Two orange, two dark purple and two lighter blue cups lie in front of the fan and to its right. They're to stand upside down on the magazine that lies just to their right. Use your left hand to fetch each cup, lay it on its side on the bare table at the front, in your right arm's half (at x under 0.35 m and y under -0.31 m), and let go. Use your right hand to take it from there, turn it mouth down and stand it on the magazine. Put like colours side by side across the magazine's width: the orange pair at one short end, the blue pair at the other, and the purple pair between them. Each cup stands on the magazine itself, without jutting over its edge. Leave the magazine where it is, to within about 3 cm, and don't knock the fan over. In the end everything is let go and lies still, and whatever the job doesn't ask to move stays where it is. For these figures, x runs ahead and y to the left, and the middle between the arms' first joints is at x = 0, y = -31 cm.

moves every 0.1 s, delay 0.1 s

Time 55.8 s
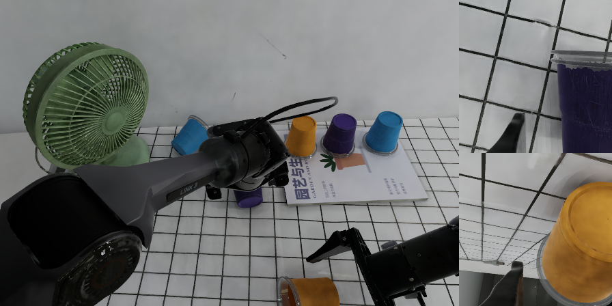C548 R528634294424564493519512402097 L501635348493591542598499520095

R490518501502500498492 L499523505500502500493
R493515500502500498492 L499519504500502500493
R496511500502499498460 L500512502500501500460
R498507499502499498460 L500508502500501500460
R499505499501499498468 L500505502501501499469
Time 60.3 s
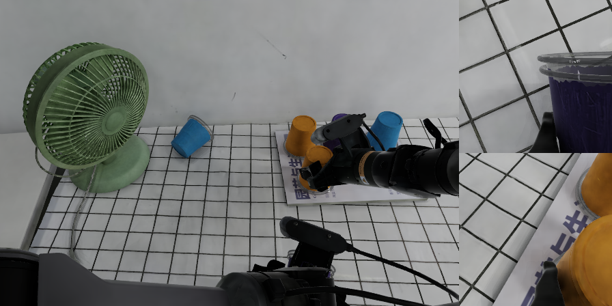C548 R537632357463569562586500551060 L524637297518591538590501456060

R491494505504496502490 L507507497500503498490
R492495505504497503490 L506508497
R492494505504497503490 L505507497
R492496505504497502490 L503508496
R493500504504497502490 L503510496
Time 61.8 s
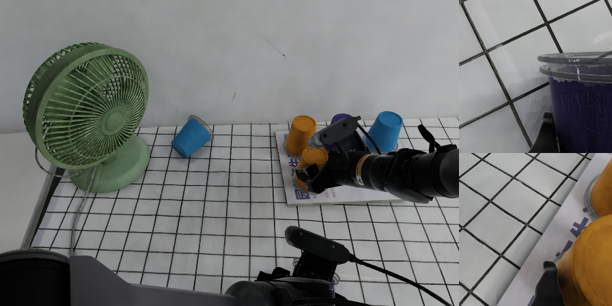C548 R535633358459565564584499555060 L526642296520591537588499453060

hold
hold
hold
hold
R500501500499500500521 L500501500500500501529
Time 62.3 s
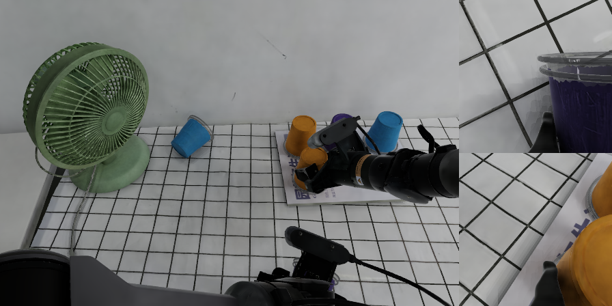C548 R535633358459565564583499555060 L526642296520591537588499453060

R500502500499500500521 L500502500500500501529
R504491498500501500515 L500486497500500500520
R508475497502501499500 L500471495500499499500
R510464492503501497500 L489457490500500498500
R512458487504501496500 L478450486500500497500
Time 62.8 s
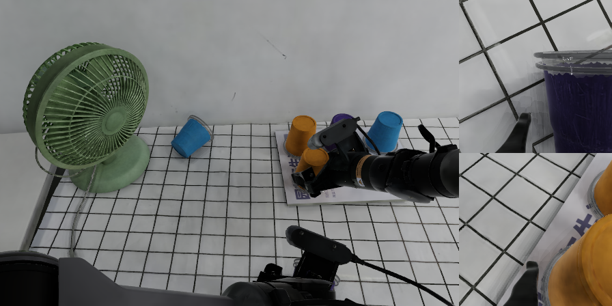C548 R535632357459566563583499555080 L526638295521590537588498453087

R508467483504498493500 L468457493502501496500
R502476481505496491500 L462468501504502495500
R498483481506494489500 L462475507505502494500
R495486479506493488500 L462480511505501495500
R495486478506493488500 L462482513505501495500
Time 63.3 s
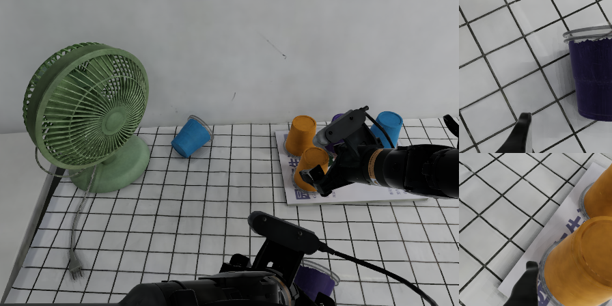C548 R536623351462567564579487560080 L513623293528588539587494451087

R497487480505495489500 L466486511505500496500
R496488479505494489500 L465488512506500497500
R495489477506493487500 L463489514506500497500
R495490479505493488500 L467491514506500498500
R494490478505493488505 L468493517506499498500
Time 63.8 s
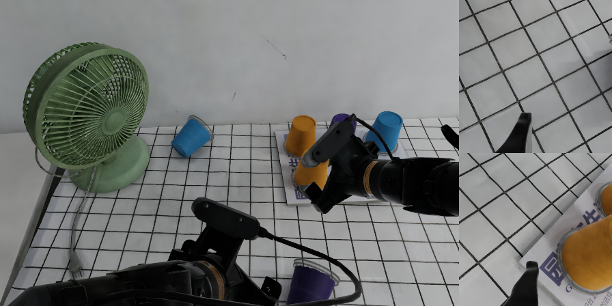C548 R533620342466569564570473566080 L497619297531584545587494451087

R493490477505492487505 L467493520506498499500
R495490480505493489500 L472494518506499499500
R495490478504493488500 L473496522506499501500
R494491476504493488500 L474498528506498503500
R496492480503494489500 L479498525505499503500
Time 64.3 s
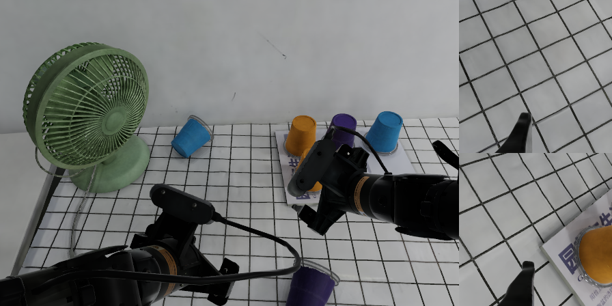C548 R529619334469571564555459573084 L485618305530580551588497453087

R495492478503493489506 L483499529504499504500
R493491475504492488506 L486501534504499506500
R496492480504494491500 L491501529503499504500
R496492479504493490500 L495499533502499504500
R496491477504491488500 L496499539503500506500
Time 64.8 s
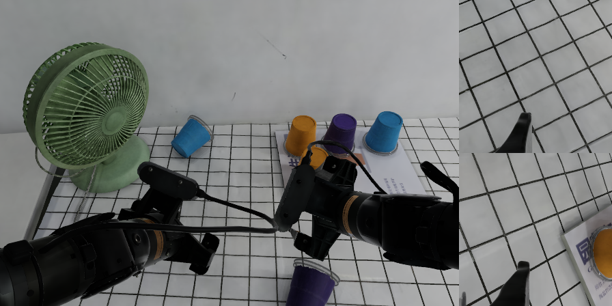C548 R525618325474574562538449577089 L478619316523580556589506455087

R495491473505489484506 L497500545502500507495
R496492471504490484506 L497501545502500507495
R498493472504490484506 L498502544501500508500
R499493474504490484500 L498502542500499508500
R500494476504490484500 L498502539500499508500
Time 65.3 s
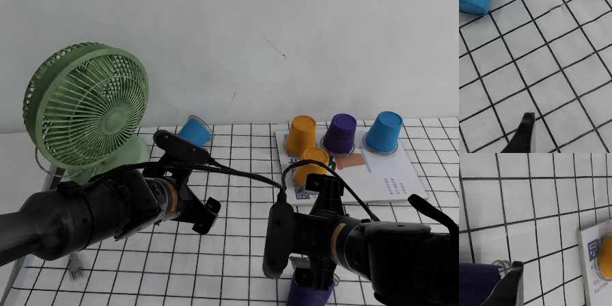C548 R521617314479576561512440579097 L478620333516580557587516454083

R501494477504490484500 L497503537499499508500
R502495479504490485500 L497503536499499508500
R502495480504489485500 L497502535499499508500
R503496481504489485500 L497502533499499508500
R504498481504490484500 L496502531499499507500
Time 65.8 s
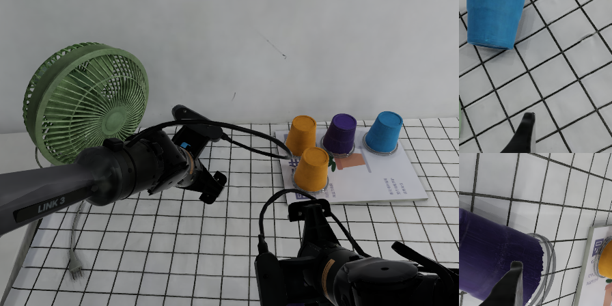C548 R521618304487578561483438576097 L478622348507582557585525453083

R505500483503490484500 L496501529498499507500
R506502484503490483500 L496501528498499507500
R505503485503490483500 L496500526498499507500
R505503486504490483500 L496501524498499507500
R505503487504491483500 L496501523498499507500
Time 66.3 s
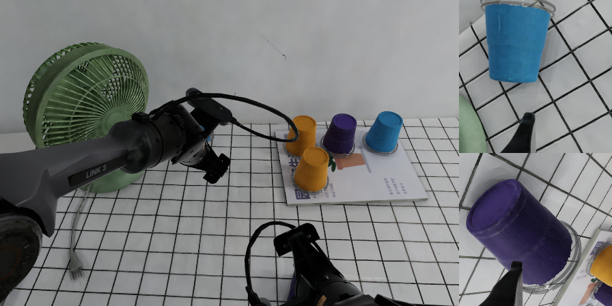C548 R522620296495578562455443569097 L479623359500583556581533452083

R505503488504491484500 L496501521499499507500
R505502490504491484500 L495500520499499506500
R504501491504491485500 L494499519498499506500
R504501492504491485500 L492498518498499506500
R503500493504492486500 L492498515498499506500
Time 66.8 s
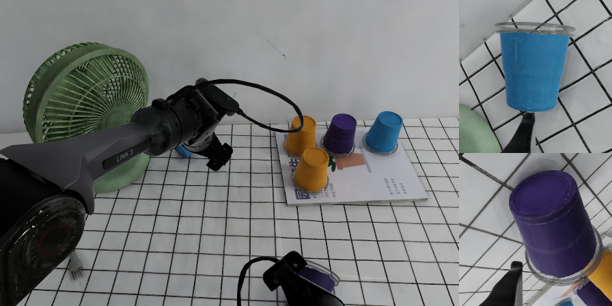C548 R523623291503577564434454559097 L479624368493583556578539451083

R503497496503495491500 L493499509499499503500
R502496497503495492500 L493499508499499502500
R502496497503495492500 L493498509499499502500
R502497498503496493500 L493497508
R502497498503496492500 L493497507499498502500
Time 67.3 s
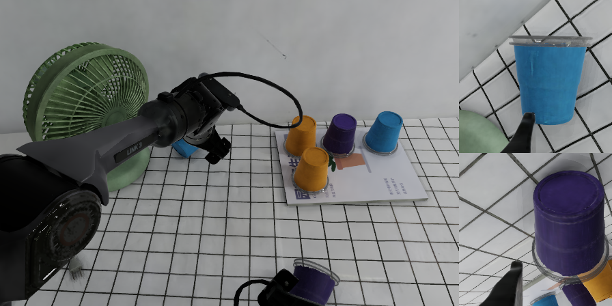C548 R524625288508574566422463550097 L478625372490583555575543450083

R502497498503495492500 L493497507498498502500
R502496498504495491500 L492498507498498502500
R502496498504495491500 L491498507498499502500
R501495499503497494500 L493498504
R500494501503498497500 L495498502
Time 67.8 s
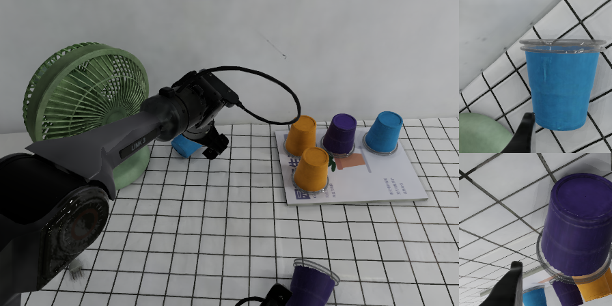C548 R525626286512572568414473543097 L476624374487583554573545449083

R500494502 L496498501
R501494502 L496498501
R501494503 L496498501
R501494503 L497498501
R500494503 L498499500
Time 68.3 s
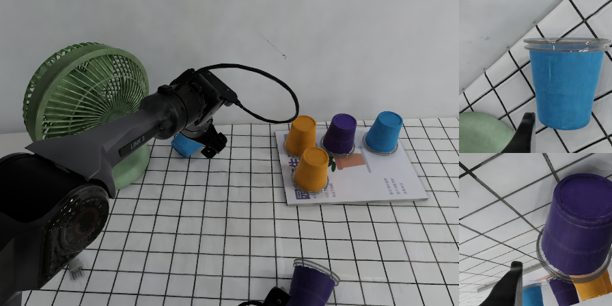C548 R525626286512571569413474542097 L475624375487583553574544449083

R500495502
R499497501
R499498500
R499498500
hold
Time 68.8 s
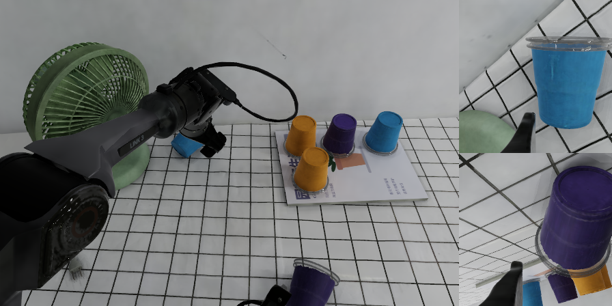C548 R525625287513570570413474541097 L475624375486584553574544449083

hold
hold
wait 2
R503513507499501500500 L499509511502501501500
R507526514 L498517521503502502500
R507527513 L499516522504502502500
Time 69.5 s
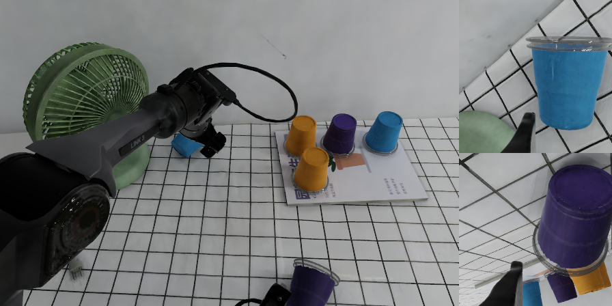C548 R525625288512570570413472542097 L475625376486584553574545449083

R507531513 L492521518502501500500
R505532514 L486525514500500498500
R505527511498500499500 L488519511
R505524510 L492515513502501499500
R505523509498500498500 L498511516503502500500
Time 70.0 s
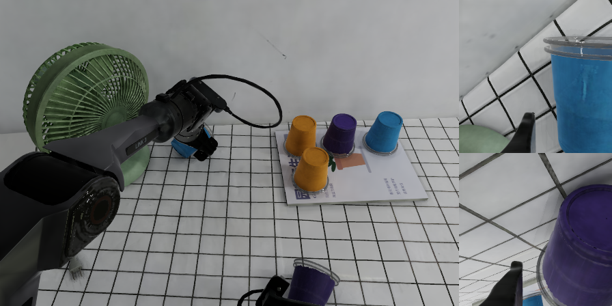C548 R526634293511570571414471542097 L469634381485584553574545450083

R505522508498500498491 L500510515503502500500
R505521507498500497491 L500509514503502500500
R506516503497500498460 L500505510503502500460
R506513501497500498460 L500501508503502500460
R506510500498500498468 L502498507503501500474
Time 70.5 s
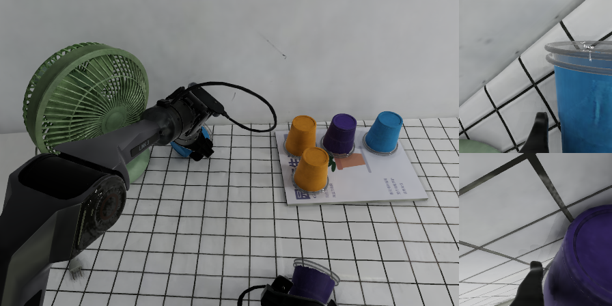C548 R525639297511570570414472542067 L468639384485583553574545450064

R506510499498500498483 L503498506502501500483
R506494501498502500484 L509483499502501498483
R506478504499504502484 L514468491501500497483
R509480508497505506490 L518471478498499495490
R512488513496506510490 L522480466496498494490
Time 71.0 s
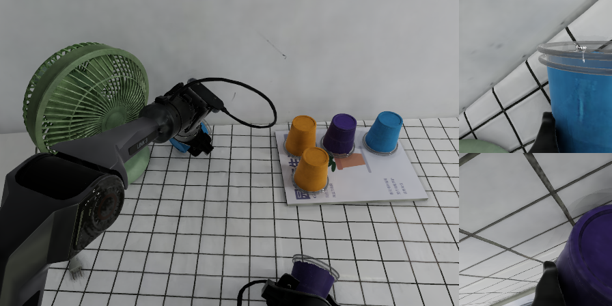C548 R525635298510571570415470543060 L469635384486583554574545451060

R513498514495506512490 L524492461495499494490
R515503515495506513490 L525499458495498494490
R515502517495506514490 L525498458496498493490
R514501516496506513490 L523496465498498493490
R514501518495506514490 L523496465498498493490
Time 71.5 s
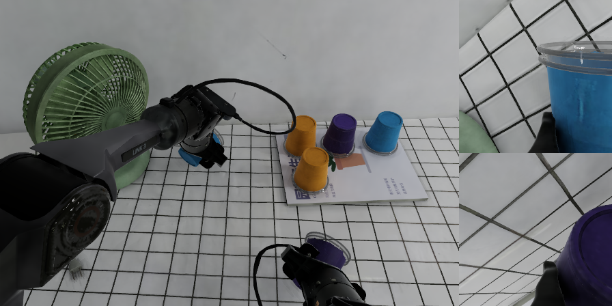C548 R530632305504574567427457553060 L477632369490587548578537449060

R515502519495507515490 L524497464498498493490
R513503516495506512490 L521498468498498494490
R514503517495506513490 L521498466498498494490
R516503519495507515490 L521498463497498493490
R514503515496505513490 L518498469498499494490
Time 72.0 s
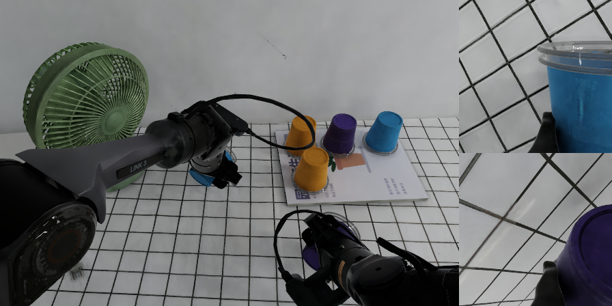C548 R535631314497577563442447562060 L484632355494590544581530450060

R513502516496506514490 L519499468498499494490
R514502519495507516490 L520499465497498493490
R512503514495505513490 L517499471498499494490
R512502516495506515490 L518499469498499494490
R513500519495507517490 L519499466498498494490
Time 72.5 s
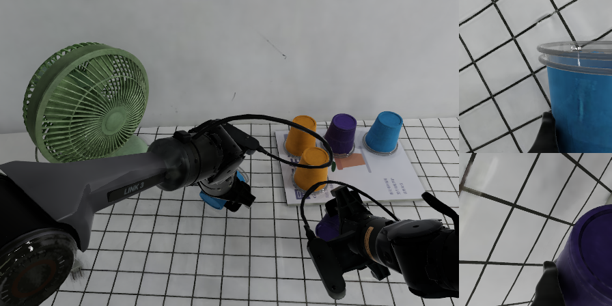C548 R542630322490578561460440569060 L490633342498592540583523450060

R508500514496505514490 L516499473498498495490
R507498516496505516490 L517499472498499494490
R510498519496507518490 L519499469498499494490
R513497524494509521490 L523500464498499493490
R512498525493509522490 L525500462498498493490
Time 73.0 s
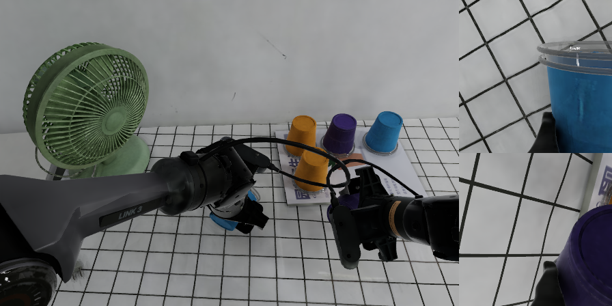C548 R548629330480577560481437575060 L495633331502593537585518450060

R509498524492509523490 L526500464498498493490
R508499522491508523490 L526499466498498494490
R507500521491508523490 L526499469498499494490
R506500521491509523490 L525500470498499495490
R504500520491509523490 L524500471498499495490
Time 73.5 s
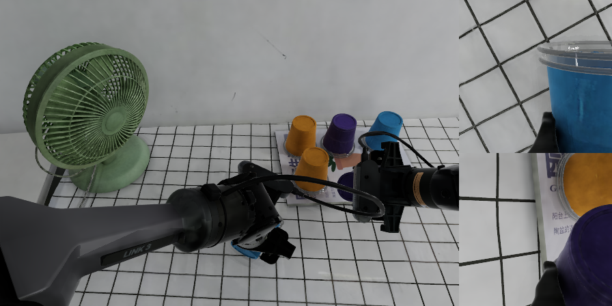C548 R553627341467574558511441580060 L505634318507594534587511451060

R503500519491509523490 L524500472498499496490
R502500518490509523490 L522501473498499496490
R501500517490509523490 L521501475498499497490
R500500517490509523490 L520502476498499497490
R500500516490509523490 L519502478498499498490
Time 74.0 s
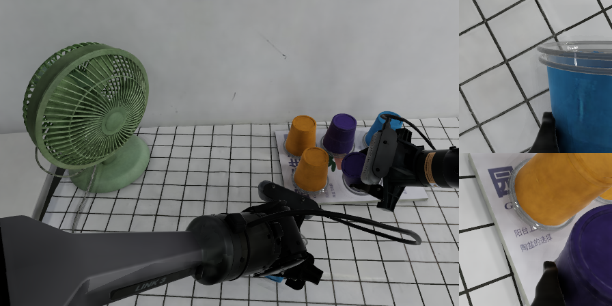C548 R555627350455569556537457582060 L514634308512594533587506451060

R500500515490509523490 L518503479498499498490
R500499515489509524490 L517503480
R500499514489509524490 L515503481498499498490
R499498513489509524490 L514503482
R499501511491508522490 L513503484498498498490
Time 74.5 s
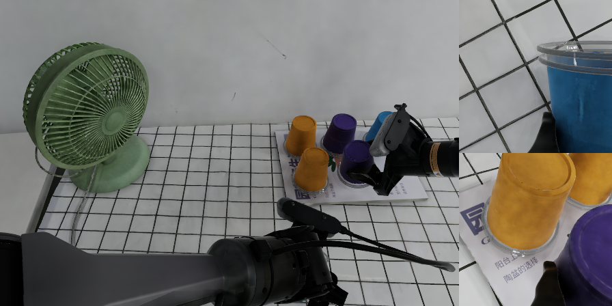C548 R556627356444563554557481580060 L521634300515594531587502451060

R499503509492507519490 L512503485
R499506505495504513490 L510505487
R499508503497502509490 L509507488
R499505502499501506490 L506506491
R499505501500501504490 L503506495
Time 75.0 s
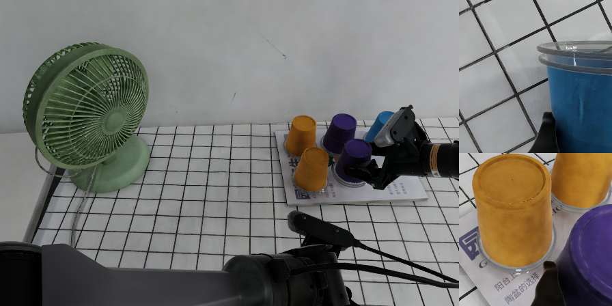C548 R556630358439558553564498576060 L525636296516594530588500452060

R499505501501500504490 L501507498
R499505500500500503490 L501507499
R499507500500500503490 L501508499
R499507499500500504490 L502510498
R499507499500500504490 L502509498
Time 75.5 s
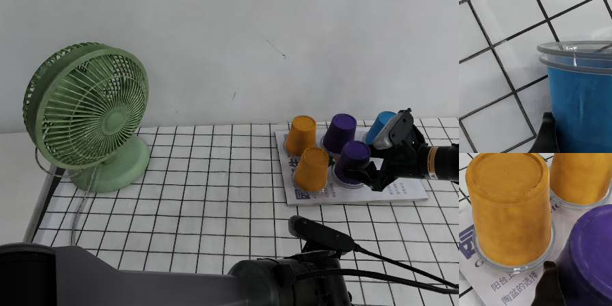C548 R556632359439558554565498576060 L525638295515594530588501453060

R499504499500500504490 L501507498
R499502498499500504490 L500505497
R499501498499500503490 L500504497
R499501498499500504490 L500504497
R499501498500500503490 L500504497
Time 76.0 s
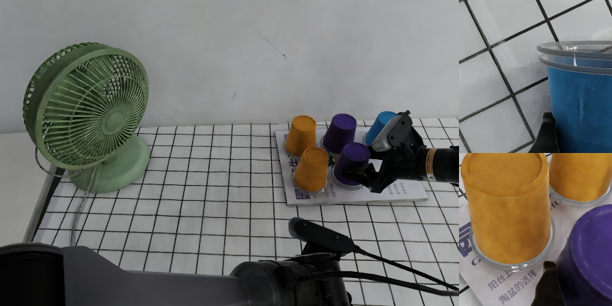C548 R556633359438557554565498576060 L525639296516594530588500453060

R499501498 L500503498
L500502498
R499502498
R499502499
hold
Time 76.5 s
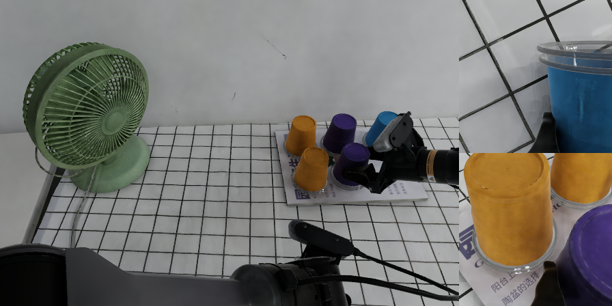C548 R556633359437556554565499576060 L525640295516594530588500453060

hold
hold
R500501499500500500522 L500501500500500499529
R500502499499500501522 L500503499500500499529
R503490496500500500516 L501486496500500499520
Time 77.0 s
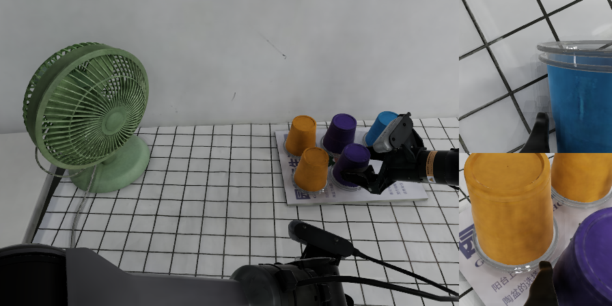C548 R556633359437556554565499576072 L525640295516594530588500453076

R506477493501499499500 L502468494500500498500
R513469489503500495500 L492452501500497498500
R517464487504500491500 L483441509500493497500
R512474485506498487500 L473450516500491499500
R507485485507497484500 L466461521500490500500
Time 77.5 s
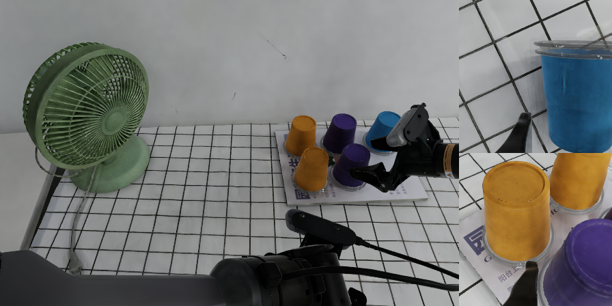C548 R559624355439556555564494577080 L523628294518593531590497456087

R504493486507497484500 L467472521500491501500
R497495482509495482500 L470478520501493501500
R491495477510494481500 L472481519501493500500
R488498472510493479500 L474482520501493500500
R489501471509493478500 L475482521501493500500
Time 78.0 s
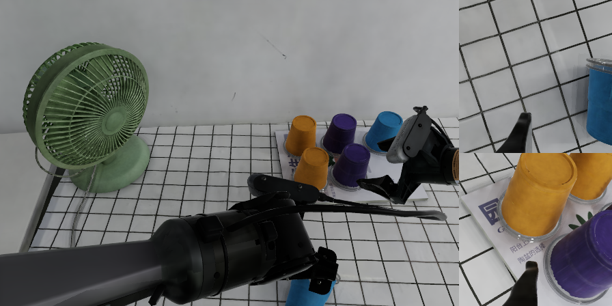C548 R559621347447563557555474579080 L513618302515593534594497467087

R489503470509493478505 L477482520501494500500
R489504469509493477505 L479482520501494499500
R489504468508492478506 L481483518502494499500
R489504468508492478500 L483483517502494499500
R489504469508492478505 L484485515502495499500
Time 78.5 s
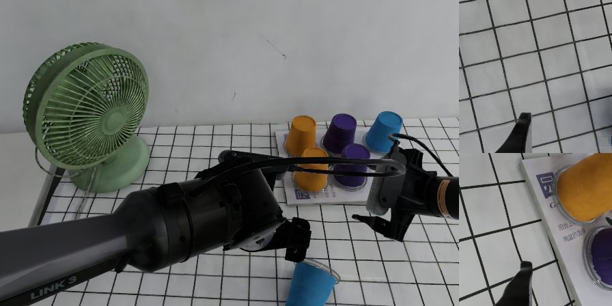C548 R552623332459570558533452581087 L505614310513592536597497475087

R490504469508491478500 L485486515501495499500
R492503470507491478505 L486486513501496500500
R492502470507491478500 L487486512501496500500
R492500471507491478505 L489487510501496499500
R493499472507490478500 L490487509501496499500
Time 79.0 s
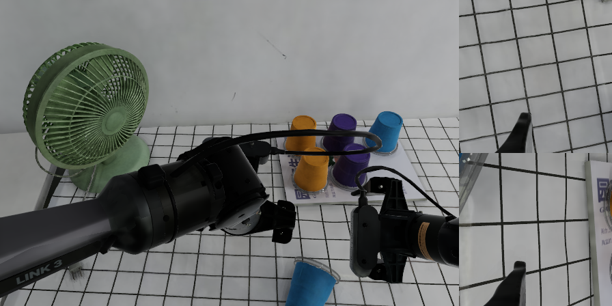C548 R546626318470575559504440580094 L501612314511592538598497481087

R493498473506490478500 L491487508501497499500
R492499473505490478500 L491487508501497499500
R491499474505491479500 L491487508501497499500
R490498476505491480500 L491488507501497499500
R489496479505491482500 L492488506501497499500
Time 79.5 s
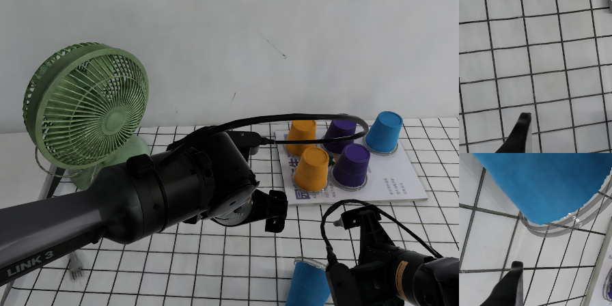C548 R541627306482578559472438573097 L498610317510592539599496484087

R487495482504491482500 L492488506501497499500
R485494485504492483500 L492488506501497499500
R485494486505492483500 L492488507501497499500
R486494487505493484500 L492488507501497499500
R486494488505493484500 L492489506501496499500
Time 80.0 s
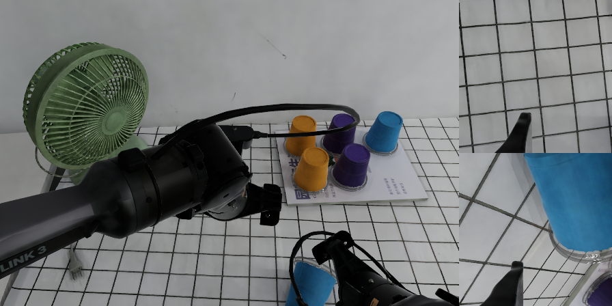C548 R535627297492579560447445565097 L496609318509591540599496487087

R487494489505493485500 L493489506500496499500
R487494489505493485500 L493489506500497499500
R489494490505494486500 L493489506501497498500
R489494491505494486500 L493490505501497499500
R491494492505495487500 L494490504500497499500
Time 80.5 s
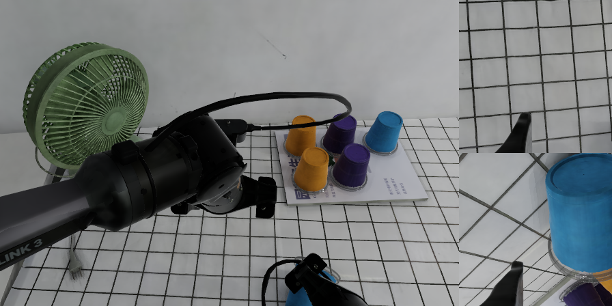C548 R530626292500578563430455556097 L495608320508591540599495490087

R491493493505495487500 L494491504500497499500
R494493496504497491500 L494491504500497499500
R495494497504497492500 L495491503501497499500
R495494497504497492500 L495491503501497499500
R495494498504497493500 L495491503500497499500
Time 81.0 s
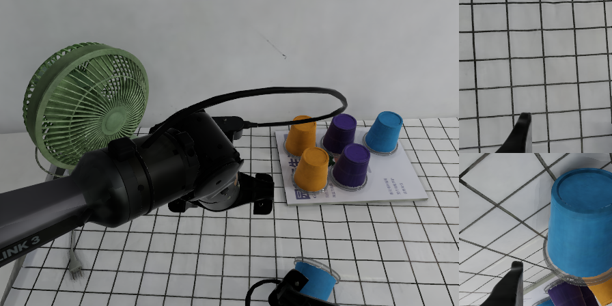C548 R527626289507575565421464549097 L494608321508591540600495492087

R495494498504497493500 L494491503
R495494498505497493500 L494490504501497499500
R495493497505497492500 L494490504501497499500
R495493497504497492500 L494490504501497498500
R497493499504499494500 L495490504
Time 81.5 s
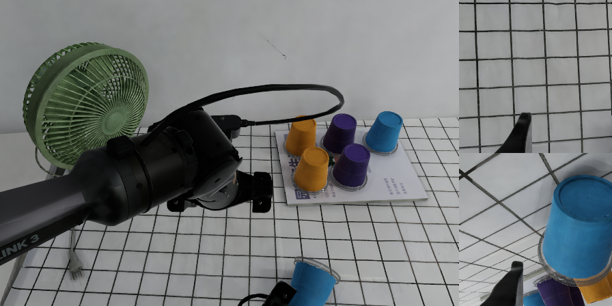C548 R525626287510573568415471544097 L493608321508591540600495493087

R498494500503500497500 L496490503
R499494501503500499500 L497491503
R499494502 L497491502
R499494502 L497491502
R499494502 L497493502
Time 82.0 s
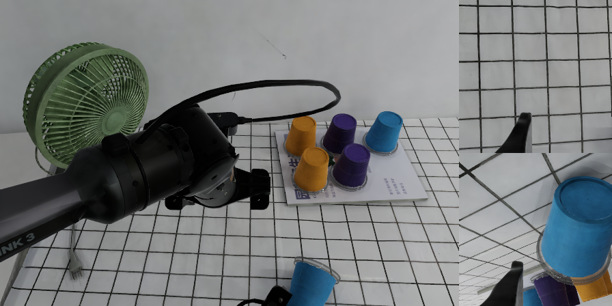C548 R525626286511572568413474542097 L493607322508591541600494494087

R499494502 L498496501
R499496502
R499497501
R499498501
hold
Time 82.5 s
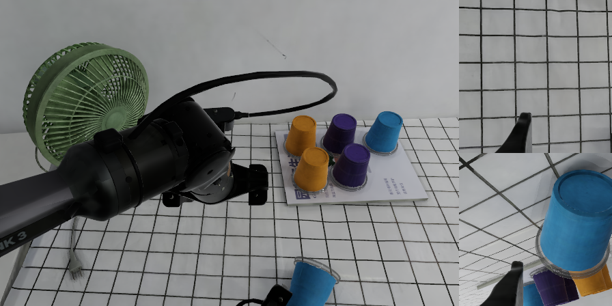C548 R525625287512571570413474542097 L492605322508591541600493495087

hold
hold
hold
R503512509
R506523518500501500500
R506524516
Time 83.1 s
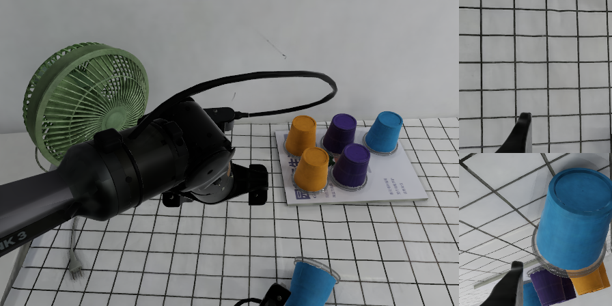C548 R525625288512570571413473541097 L492605322508591541600493495087

R506529516
R505532516498501500500
R505531515
R505528512
R504523508498501499492
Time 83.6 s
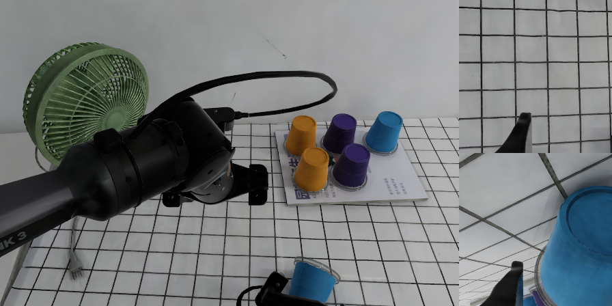C548 R526635295512570571414473542097 L492605322508591541600493495087

R504520506498501499492
R505514504498501499460
R504510502498500500460
R504508500498500500468
R504508499498500500483
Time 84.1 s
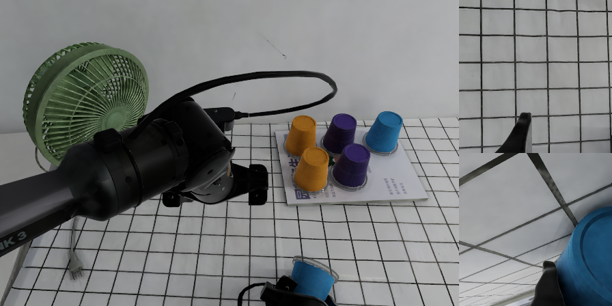C548 R526639298512570571413473542060 L492605322508591541600493495087

R505491501498503501483
R506475503499505503483
R511477510498507509490
R516485517497510515490
R522493522496513518490
